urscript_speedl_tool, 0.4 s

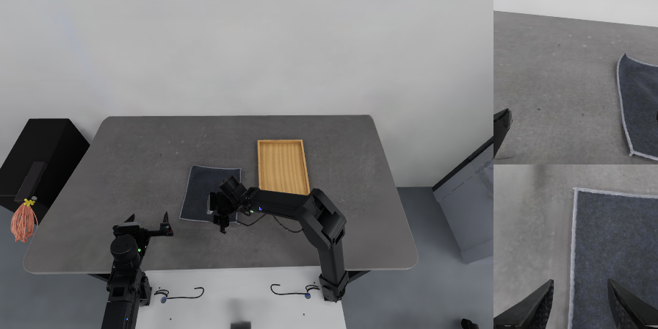R -128 928 384, -66 75 3, 5 0 100, 40. L -333 868 354, 2 31 95, 99 -10 1, 114. Camera 981, 0 84 55, 100 0 0

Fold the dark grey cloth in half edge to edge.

speedl(in_tool([-0.012, 0.000, 0.021, -0.02, 0.00, 0.02]), a=5) # right
rq_move(166) # right
speedl(in_tool([0.000, 0.000, 0.000, 0.00, 0.00, 0.00]), a=5) # left
rq_move(1) # left
